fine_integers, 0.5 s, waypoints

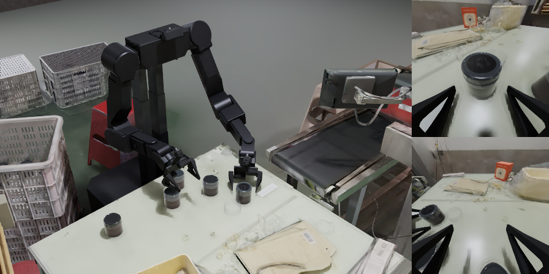R 440 -223 142, 93 2 -37, 1 -100 -2, 99. L 526 11 30, 59 -72 -37, -77 -63 0, 96. Camera 1447 -1054 1251, -61 56 -56, 68 74 0
44040,-22264,14158,-25858,13,-17458,9949,52592,1119,2986,20475,-9721,13929,9589

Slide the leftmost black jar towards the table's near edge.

43144,-21169,14158,-25576,-995,-17098,9922,54679,-1340,1786,20648,-9601,13864,5391
